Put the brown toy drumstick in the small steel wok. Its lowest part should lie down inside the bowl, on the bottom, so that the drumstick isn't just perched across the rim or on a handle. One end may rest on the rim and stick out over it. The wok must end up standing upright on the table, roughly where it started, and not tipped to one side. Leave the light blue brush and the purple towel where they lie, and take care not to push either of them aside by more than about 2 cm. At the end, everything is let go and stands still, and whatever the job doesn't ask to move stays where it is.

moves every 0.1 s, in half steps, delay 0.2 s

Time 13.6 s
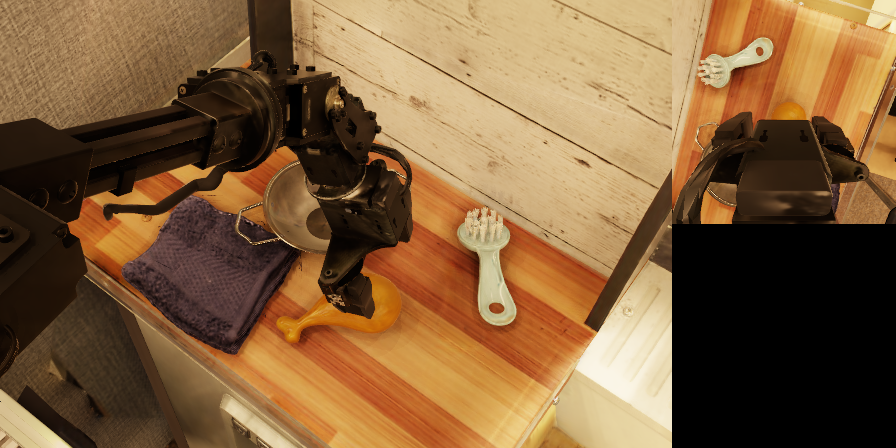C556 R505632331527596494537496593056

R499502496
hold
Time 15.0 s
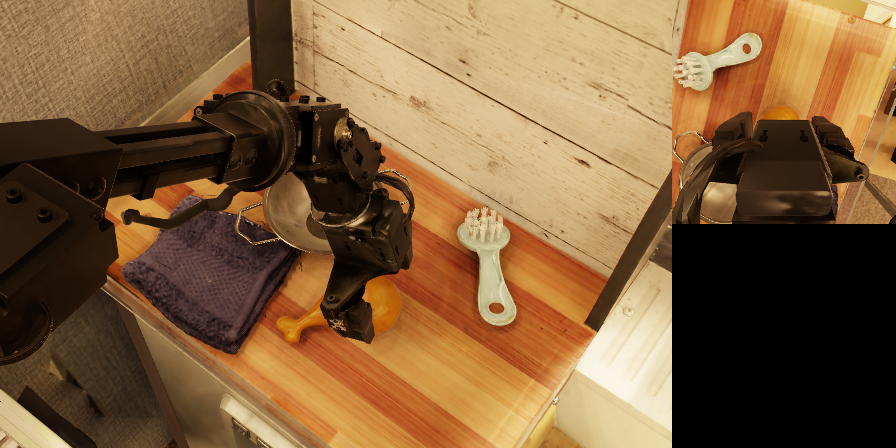C556 R505637329525596491538499593056

R501516504
R500514502
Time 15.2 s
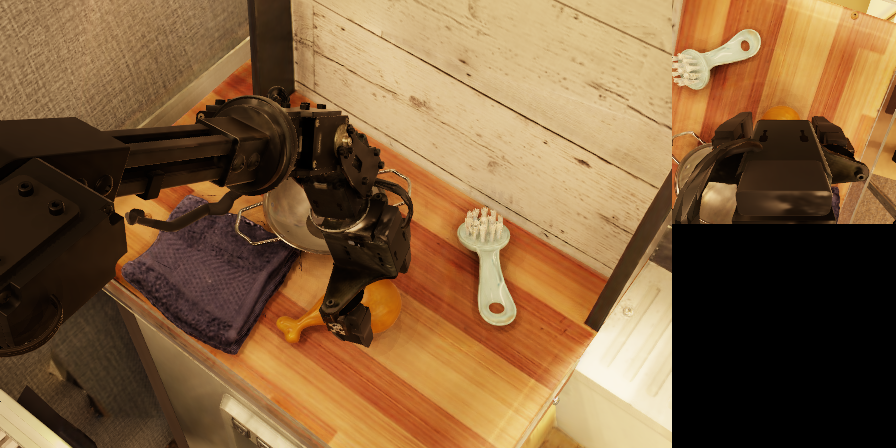C556 R505639329524597491538499593056

R500514502
R500514502
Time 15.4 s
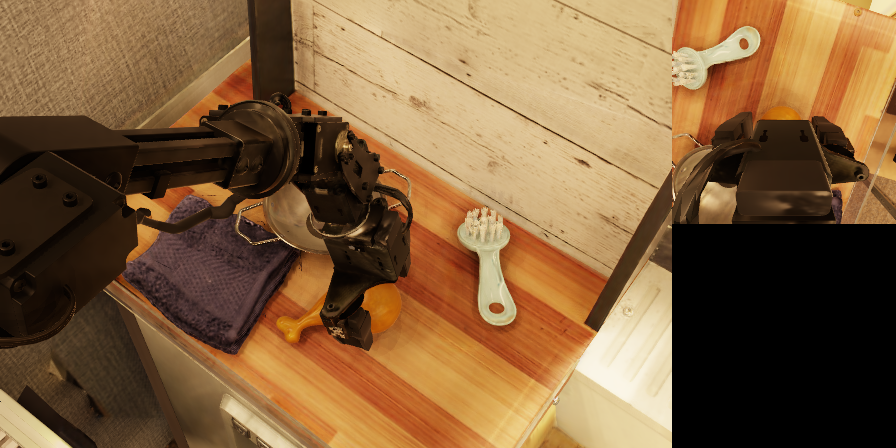C556 R505641329524597491538499593056

R501510504
R501504504
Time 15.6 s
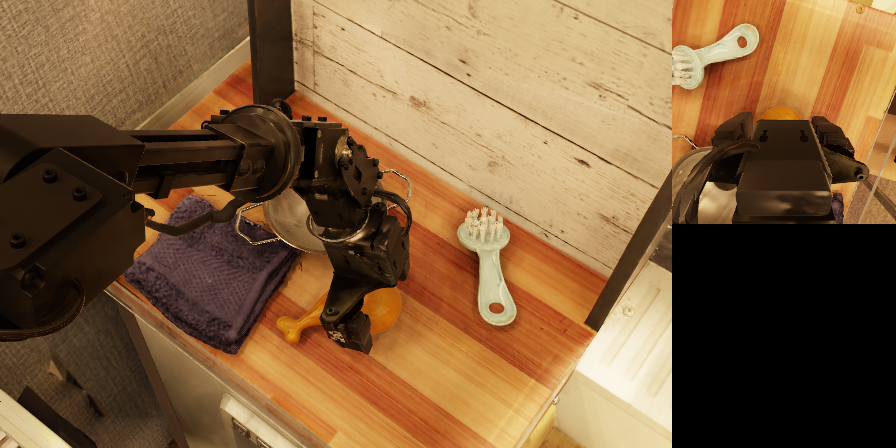C556 R505642329524597491538499593056

hold
hold
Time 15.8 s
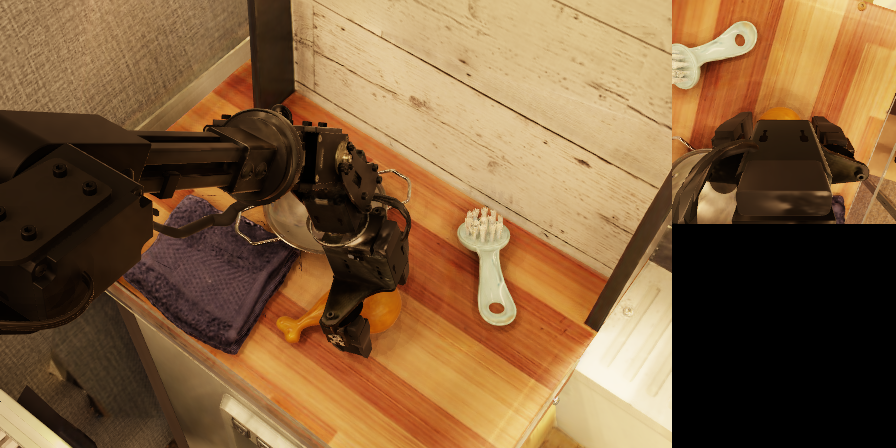C556 R505643329524597491538499593056

hold
R501498504
hold
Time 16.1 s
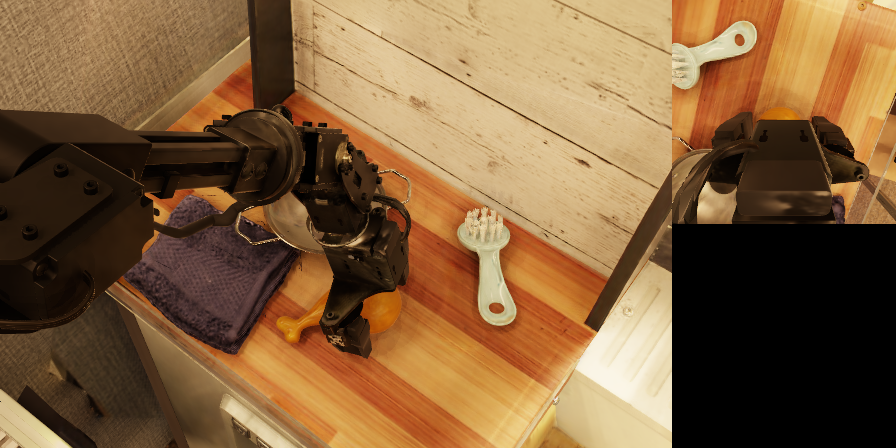C556 R505643329524597491538499593056

hold
hold
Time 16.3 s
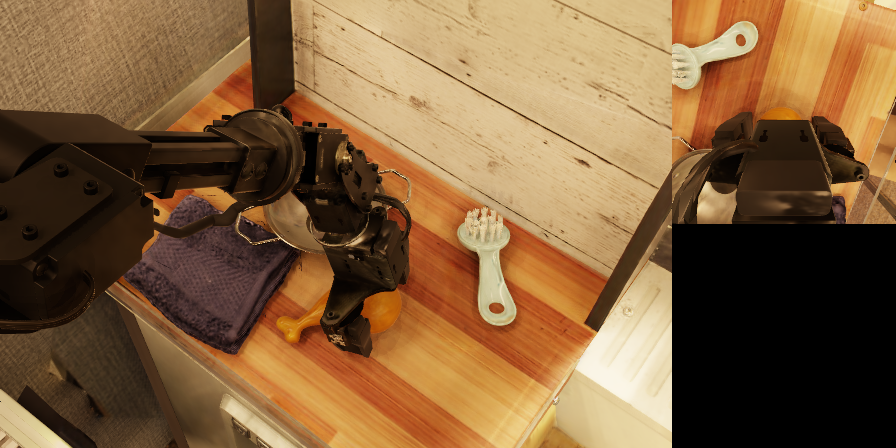C556 R505643329524597491538499593056

R500500500500500500460
R500500500500500500460
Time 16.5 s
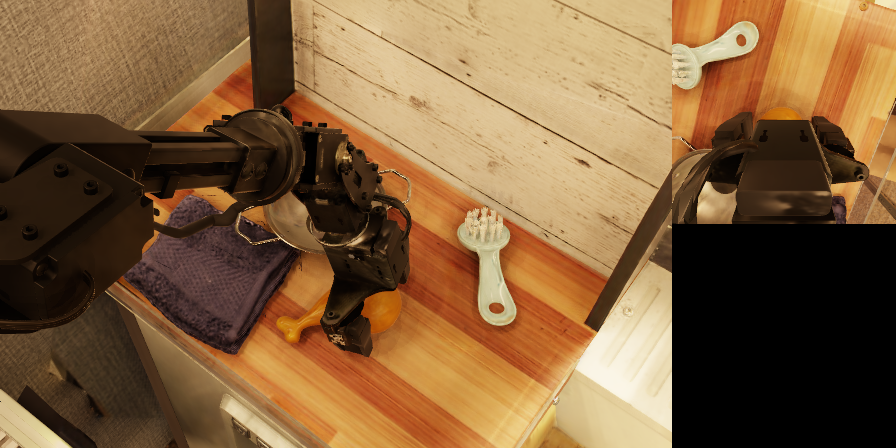C556 R505643329524597491538499593056

R500500500500500500460
R500500500500500500460
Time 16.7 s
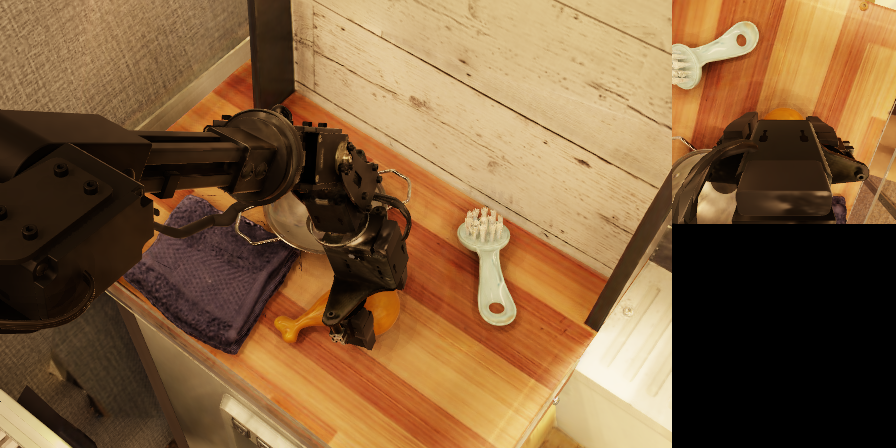C556 R505643329525597491538499593044

R500500500500500500460
R500500500500500500460
